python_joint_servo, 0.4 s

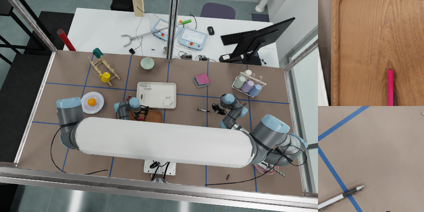R joints 46 -92 112 -75 120 88, 405 -460 112, 0 0 -100, -56 -83 1, 26. L joints -26 -108 -108 -97 -108 25, 343 223 56, 0 0 -100, -99 12 0, 25. Camera -146 8 1650, 35 2 -94, 8 -100 1
right.servo_j([0.807, -1.603, 1.949, -1.317, 2.089, 1.534])
right.gripper.move(0.026)
left.servo_j([-0.458, -1.893, -1.880, -1.694, -1.883, 0.444])
left.gripper.move(0.025)

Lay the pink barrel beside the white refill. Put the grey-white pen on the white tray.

right.servo_j([0.784, -1.544, 1.867, -1.285, 2.077, 1.929])
left.servo_j([-0.429, -1.904, -1.881, -1.688, -1.863, 0.413])
left.gripper.move(0.026)
